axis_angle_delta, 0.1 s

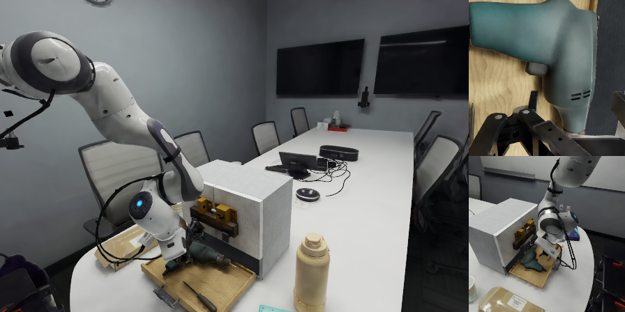R 566 -107 102, 56 3 -82, 82 -5 56, 78. Camera 64 -586 664, 81 50 -30, 51 -86 -3

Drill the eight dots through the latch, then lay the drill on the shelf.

position: 0.4 0.0 -0.5; rotation: 0.90 -0.36 -0.23 0.1; gripper: 7.8
